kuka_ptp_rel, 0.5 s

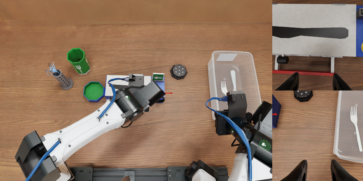R joints -34 51 56 -66 -22 -34, 209 -318 213, 57 5 -82, 9 -100 0, 29. L joints -53 100 83 -55 -23 -48, 287 -21 151, 47 2 -88, -3 -100 -3, 41. Camera 53 -32 861, 35 1 -94, -1 -100 -1

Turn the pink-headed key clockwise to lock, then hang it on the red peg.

R: GRIP(29.9)
L: PTP_REL {A1 0.50, A2 16.53, A3 27.75, A4 -15.51, A5 4.64, A6 -0.59}
L: GRIP(41.0)
